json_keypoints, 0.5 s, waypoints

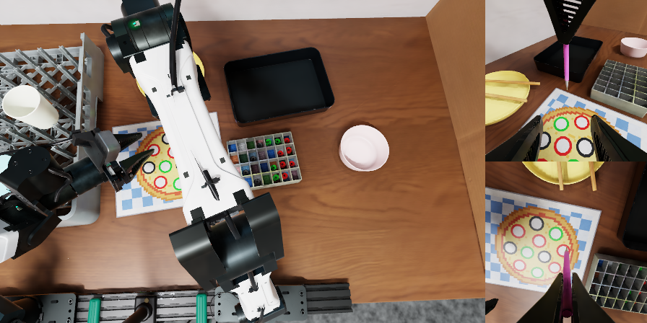R 393 -104 189, 14 6 -99, 32 -95 -1, 6. L 327 -16 152, 56 -78 -27, -81 -58 0, 40. Camera 135 -204 699, 27 -3 -96, -4 -100 2
{"right": {"points": [375.9, -110.4, 307.3, 389.1, -91.3, 188.9, 397.5, -116.0, 188.7]}, "left": {"points": [260.1, 78.1, 184.7, 303.2, -33.0, 151.8, 351.7, 1.8, 151.9]}}

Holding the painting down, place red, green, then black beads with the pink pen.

{"right": {"points": [381.0, -111.9, 307.5, 395.7, -96.9, 188.9, 401.4, -116.1, 188.9]}, "left": {"points": [258.2, 78.5, 185.7, 301.2, -32.8, 152.9, 350.1, 2.4, 152.9]}}
